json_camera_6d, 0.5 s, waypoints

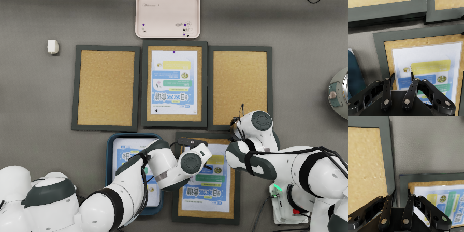R 257 87 1236, -9 20 98, -4 98 -20, 38. L 68 208 1231, 4 15 99, 99 13 -5, 55. Camera 1267, 0 -9 -100
{"right": {"position": [0.257, 0.087, 1.236], "rotation": [0.996, 0.058, 0.075, -0.042, 0.978, -0.204], "gripper": 0.038}, "left": {"position": [0.068, 0.208, 1.231], "rotation": [0.133, -0.981, 0.144, 0.990, 0.126, -0.055], "gripper": 0.055}}

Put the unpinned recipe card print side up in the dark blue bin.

{"right": {"position": [0.269, 0.095, 1.241], "rotation": [0.998, 0.051, 0.043, -0.041, 0.975, -0.217], "gripper": 0.023}, "left": {"position": [0.074, 0.208, 1.233], "rotation": [0.136, -0.980, 0.145, 0.990, 0.129, -0.053], "gripper": 0.055}}
